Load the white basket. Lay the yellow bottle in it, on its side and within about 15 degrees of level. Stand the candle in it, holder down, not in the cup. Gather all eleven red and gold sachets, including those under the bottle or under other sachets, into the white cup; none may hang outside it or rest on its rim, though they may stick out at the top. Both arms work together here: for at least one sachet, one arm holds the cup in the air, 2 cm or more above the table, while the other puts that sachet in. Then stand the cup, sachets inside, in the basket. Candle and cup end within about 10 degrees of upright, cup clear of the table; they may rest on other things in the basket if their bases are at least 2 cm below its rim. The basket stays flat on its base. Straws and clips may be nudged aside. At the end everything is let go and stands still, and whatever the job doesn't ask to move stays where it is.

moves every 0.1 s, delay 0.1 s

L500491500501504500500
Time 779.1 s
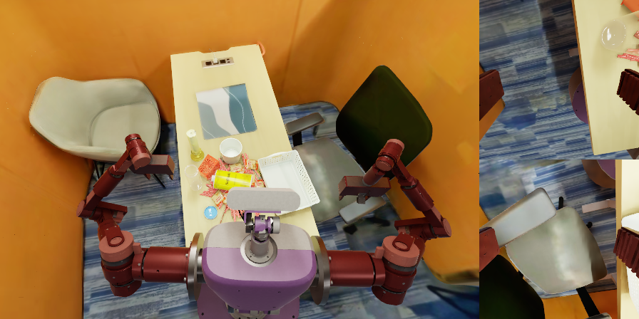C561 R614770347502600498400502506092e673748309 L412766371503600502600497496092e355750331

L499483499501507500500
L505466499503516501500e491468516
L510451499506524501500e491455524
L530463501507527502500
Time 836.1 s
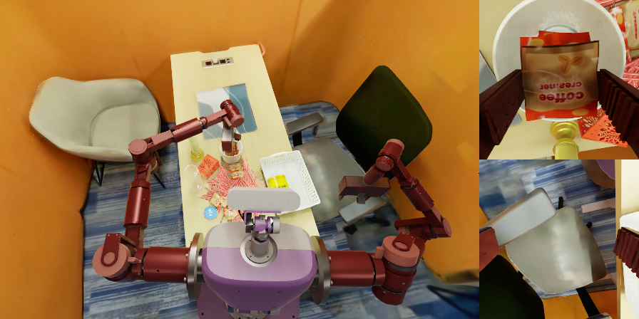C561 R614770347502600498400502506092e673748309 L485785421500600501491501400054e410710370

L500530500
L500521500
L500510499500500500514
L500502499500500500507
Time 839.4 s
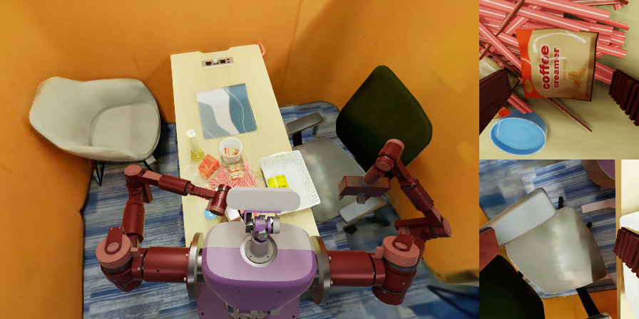C561 R614770347502600498400502506092e673748309 L483804342500600500545500411079e395740359

hold
hold
hold
L501500500501500500487
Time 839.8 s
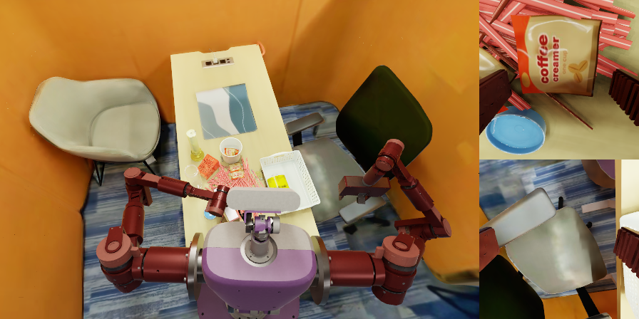C561 R614770347502600498400502506092e673748309 L482805341500600500546500411079e394742358

L500501500501500500487
L500502500
L500502500e502510495
L500502500e502513493
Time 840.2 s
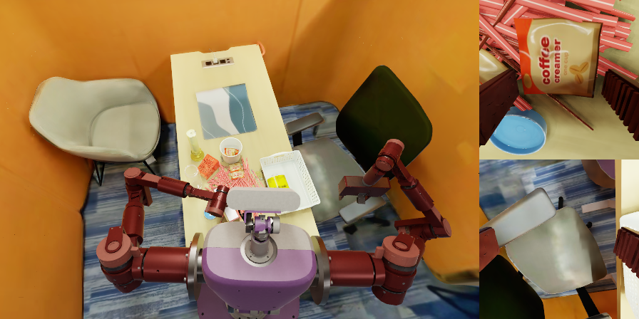C561 R614770347502600498400502506092e673748309 L482805341500600501546501411067e394743357

L500503499
L500503500
L501502500
L501502500e503510495
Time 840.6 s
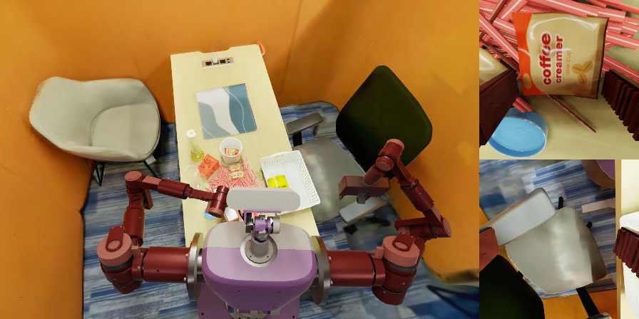C561 R614770347502600498400502506092e673748309 L482806342500600501546501411067e394747355

L500502500e502512493
L500503499
L500503499
L500500500
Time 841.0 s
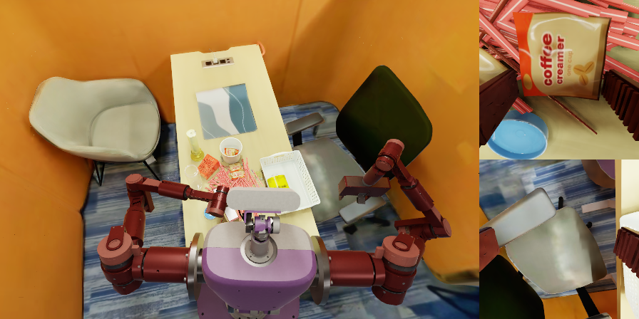C561 R614770347502600498400502506092e673748309 L482806342501600501546501411067e394749354

L500500500
hold
hold
L500501500500500500478
L500501500500500500478
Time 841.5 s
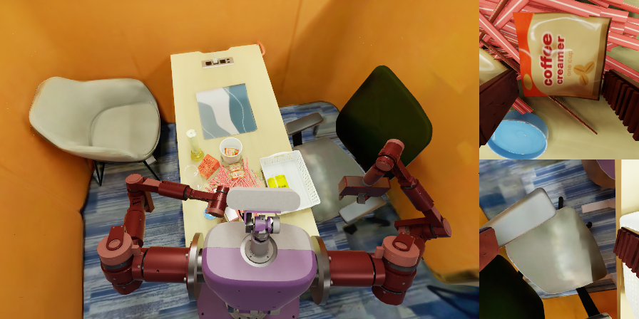C561 R614770347502600498400502506092e673748309 L482806342501600501546501411064e394749354

L500500499500500500484
L500500499500500500485e502509495
L501500500500500500486e502509495
L501501499500500500488
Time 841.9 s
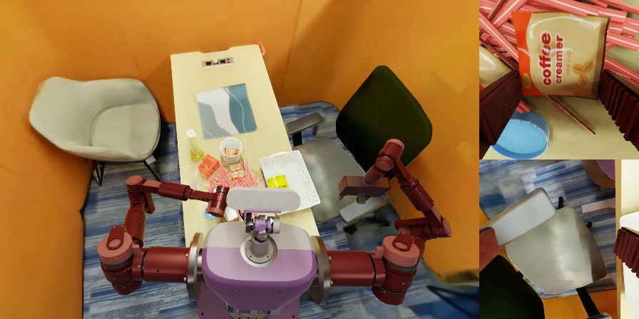C561 R614770347502600498400502506092e673748309 L482806342501600501546501411058e394751353

L500501499500501500489
L500501499500501500489
L501500500500500500490
L500498500498500504490
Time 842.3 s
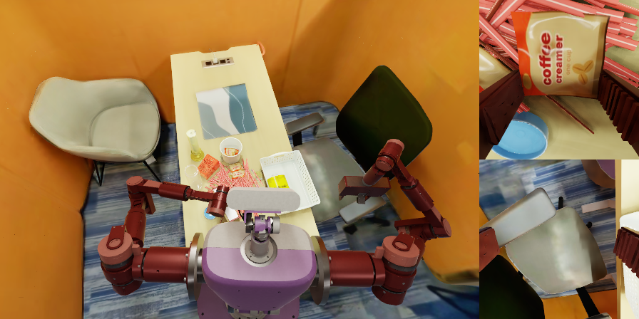C561 R614770347502600498400502506092e673748309 L482806342501600501546501411056e395751353

L500496499496501508490
L500492499492500516490
L499489499489500523490
L499490498492501517490e540494508
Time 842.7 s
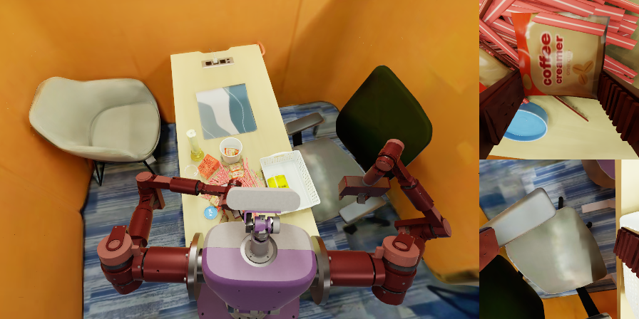C561 R614770347502600498400502506092e673748309 L481804341477597489547501411055e407748356

L497493497496501509490e520499502
L497492497498500504490
L498489499
L499485500
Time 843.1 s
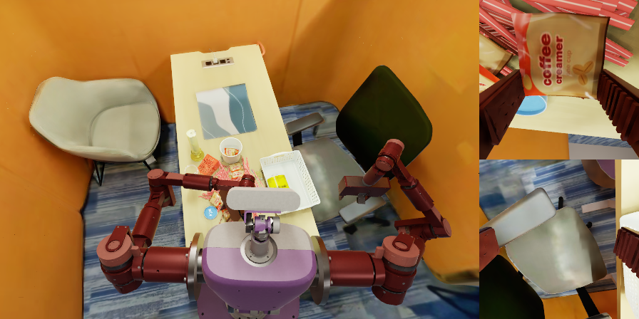C561 R614770347502600498400502506092e673748309 L480800340468594484546501411055e415745358

L500481501501500499490
L501479523503500496490
L501479544504500495490e486474512
L499482557504499495490e485472512
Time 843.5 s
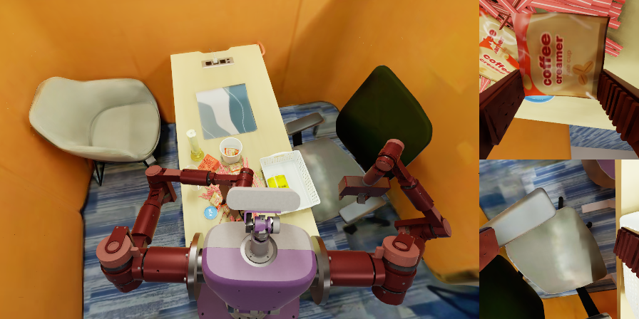C561 R614770347502600498400502506092e673748309 L481793346472595486545500411055e414741360

L500485563504499494490
L500486564504499494490
L499486564504499494490
L500486564504499494490
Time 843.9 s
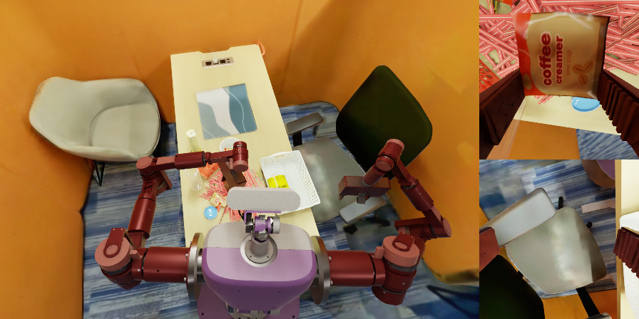C561 R614770347502600498400502506092e673748309 L482786373481598491545500411055e409731365

L500486563504499494490
L500486563504499494490
L500486563504500494490
L500492560504499494490
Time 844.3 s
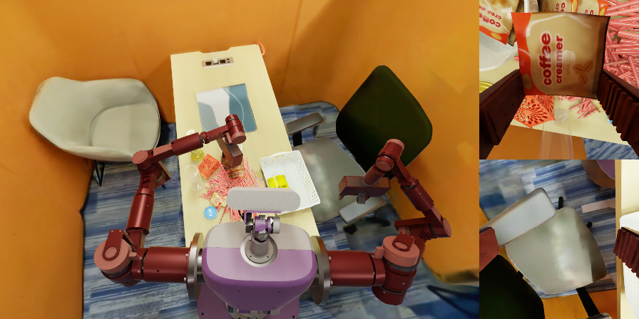C561 R614770347502600498400502506092e673748309 L482780404492600496545500411055e409723367

L500498556504499494490
L500509532503500496490
L500518509501499498490
L500511503
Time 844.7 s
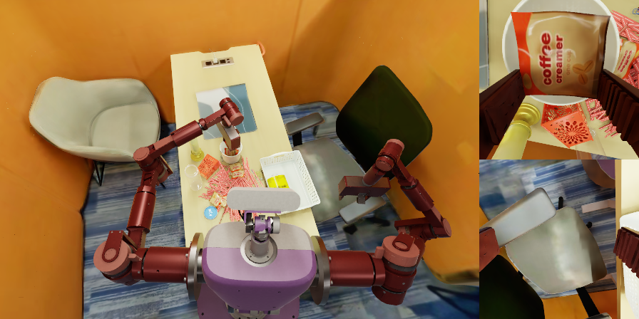C561 R614770347502600498400502506092e673748309 L483780420499600500546501411055e411720368

L500504500e501507498
Le500505499
hold
hold
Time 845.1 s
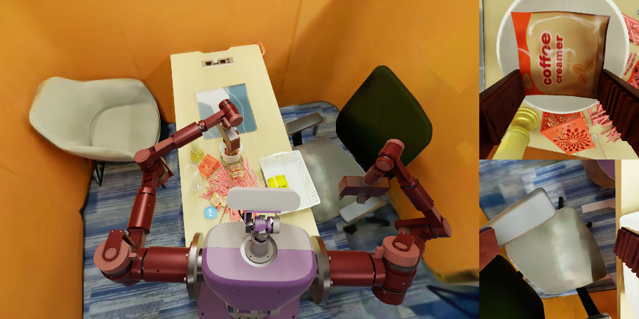C561 R614770347502600498400502506092e673748309 L483782420500600500546500411055e411723367

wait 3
L500507500
L500514500
L501525499
L502533498
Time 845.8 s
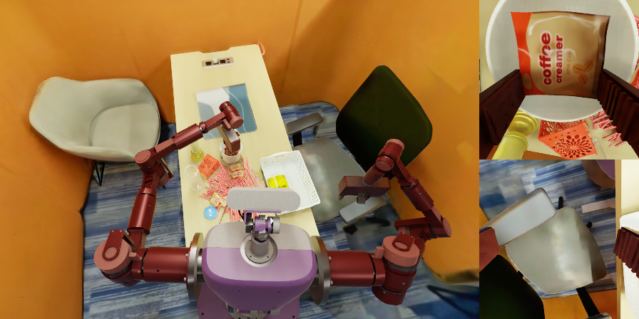C561 R614770347502600498400502506092e673748309 L483787420500600500546500411055e411725367

L501527498
L500519498
L500510499500500500514
L500502500500500500507
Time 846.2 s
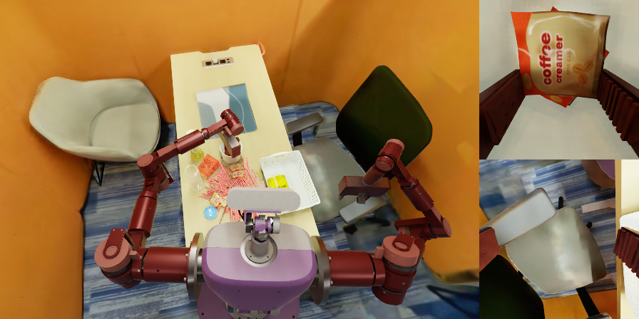C561 R614770347502600498400502506092e673748309 L484797419500600500546500411064e412729366

L500491500
L500483500
L500473500501511500500
L500464501503521501500
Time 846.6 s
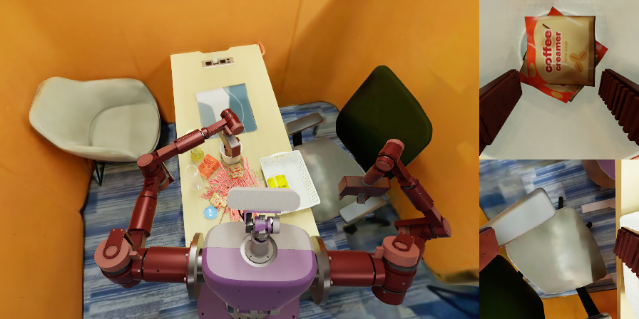C561 R614770347502600498400502506092e673748309 L484792418499600500539500408062e411727366

L501468500504533502500
L501474498504544503500
L504482492504545504513
L507489486504545505513
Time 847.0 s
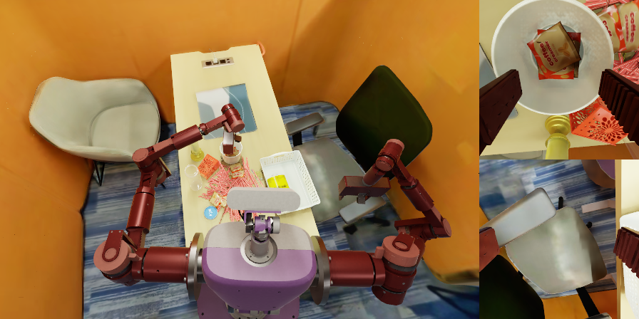C561 R614770347502600498400502506092e673748309 L486780417498600507478507403072e409721368

L510495481504545506500
L511498478504545507500
L511503479503546508500
L509506482502545509500e501502500
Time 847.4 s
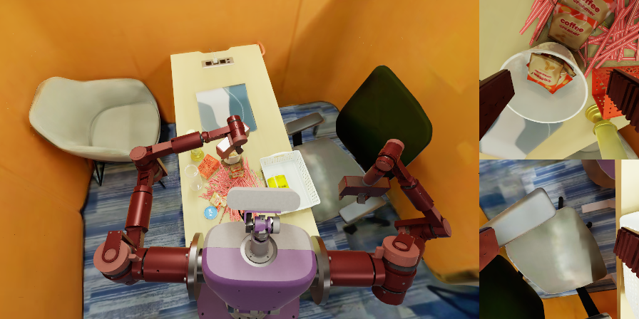C561 R614770347502600498400502506092e673748309 L489779409496599514424506435075e408719368

L508522485502531506500e501513497
L508538486501517503500
L503548491500508502500
L500552498
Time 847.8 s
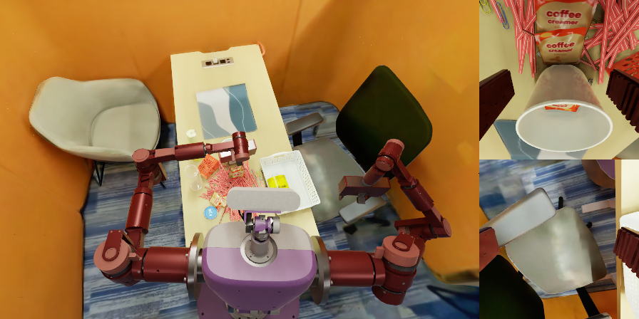C561 R614770347502600498400502506092e673748309 L493792403495598520404501473075e409724367

L500539499
L500523499
L500510500
L500503499
